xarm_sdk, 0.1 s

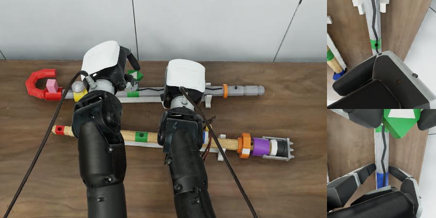R 613 6 29, 15 15 -98, 99 3 15, 22, tips -2 135 179, -6 174 176, -16 123 109, -30 128 112, -51 130 118. L 613 72 104, 12 -56 -82, 99 2 14, 27, tips 47 138 168, 44 183 163, 39 129 100, 54 130 101, 76 130 103. Camera 150 8 844, 46 0 -89, 1 -100 0
right.set_servo_cartesian([612.6, 5.9, 28.5, 171.1, -8.3, 92.8])
right.set_gripper_position(189)
right.move_thumb(-1.6, 135.4, 179.4)
right.move_index(-6.0, 174.2, 175.9)
right.move_middle(-16.3, 123.5, 108.7)
right.move_ring(-29.8, 128.1, 112.0)
right.move_little(-51.0, 129.7, 118.0)
left.set_servo_cartesian([613.4, 72.2, 104.5, 170.6, 33.9, 85.7])
left.set_gripper_position(233)
left.move_thumb(46.7, 137.7, 167.6)
left.move_index(43.8, 182.5, 163.5)
left.move_middle(39.4, 128.7, 100.4)
left.move_ring(54.2, 130.4, 101.1)
left.move_little(76.1, 130.3, 103.0)

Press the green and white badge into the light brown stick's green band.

right.set_servo_cartesian([612.5, 5.4, 28.5, 171.2, -8.4, 92.8])
right.set_gripper_position(0)
right.move_thumb(-1.7, 135.3, 179.4)
right.move_index(-6.0, 173.9, 175.8)
right.move_middle(-16.3, 123.5, 108.6)
left.set_servo_cartesian([613.3, 72.4, 104.4, 170.6, 33.9, 85.7])
left.set_gripper_position(0)
left.move_thumb(47.0, 137.1, 167.7)
